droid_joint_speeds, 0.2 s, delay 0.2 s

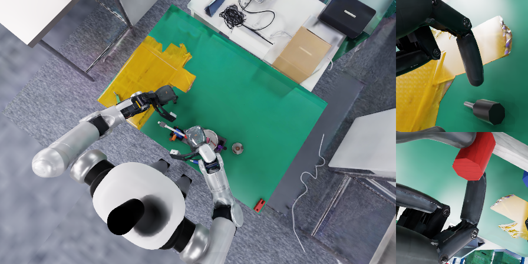R joints -39 -11 60 -84 54 22 -9, 343 35 154, 9 31 -95, 57 76 31, 18, tips 69 131 57, 54 126 141, 33 96 74, 11 104 76, -12 113 68. L joints -29 20 -32 -65 -64 -18 -8, 461 245 53, 13 -4 -99, -80 58 -13, 40, tips 50 -124 96, 3 -139 150, -10 -96 73, -31 -98 75, -50 -97 68. Camera 291 -68 1117, 11 7 -99, 59 -80 1

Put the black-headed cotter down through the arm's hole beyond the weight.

[0.00, 0.00, 0.00, 0.00, 0.00, 0.00, 0.00, 0.91, 0.000, 0.000, 0.000, 0.000, 0.000, 0.000, 0.000, 0.000, 0.000, 0.000, 0.000, 0.000, 0.000, 0.000, 0.000, -0.03, -0.04, -0.11, 0.03, -0.16, 0.02, 0.13, 0.55, 0.000, 0.000, 0.000, 0.000, 0.000, 0.000, 0.000, 0.000, 0.000, 0.000, 0.000, 0.000, 0.000, 0.000, 0.000]
